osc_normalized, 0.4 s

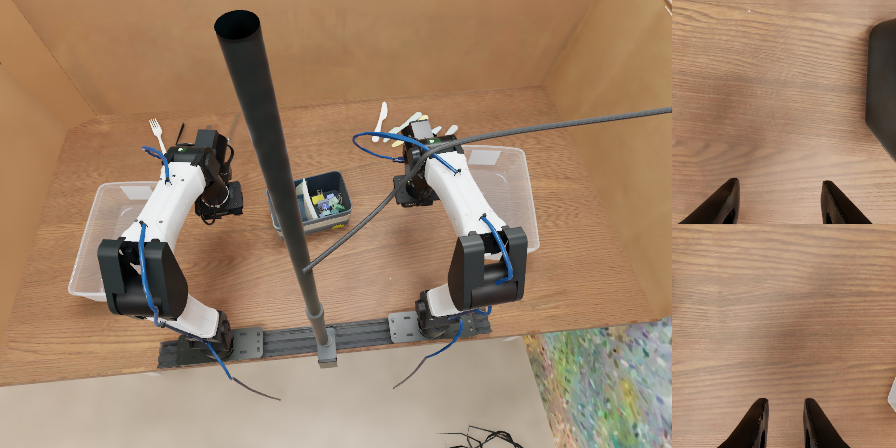R 268 -232 164, 16 0 -99, 0 -100 0, 19. L 287 208 158, 12 0 -99, 9 -100 1, 41. Camera -188 -23 965, 46 -2 -89, -9 -100 -2

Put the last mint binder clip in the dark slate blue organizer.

[0.000, 0.000, 0.000, 0.000, 0.000, 0.000, 0.58, -0.049, 0.168, 0.005, 0.020, -0.014, -0.026, 0.12]
